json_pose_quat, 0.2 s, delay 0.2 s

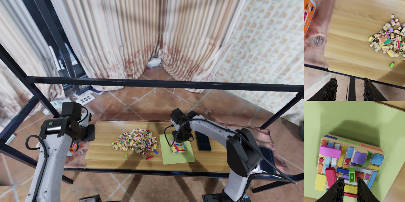R 311 -133 73, 5 2 -100, 28 -96 -1, 17. L 275 340 250, 36 4 -93, 12 -99 0, 31. Camera -48 63 843, 67 -5 -74, -6 -100 1
{"right": {"position": [0.311, -0.133, 0.073], "rotation": [0.006, -0.990, -0.141, -0.024], "gripper": 0.017}, "left": {"position": [0.275, 0.340, 0.250], "rotation": [0.010, -0.981, -0.059, -0.183], "gripper": 0.031}}

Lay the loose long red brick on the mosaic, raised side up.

{"right": {"position": [0.310, -0.110, 0.099], "rotation": [0.011, -0.970, -0.238, -0.048], "gripper": 0.022}, "left": {"rotation": [0.011, -0.981, -0.059, -0.183], "gripper": 0.030}}
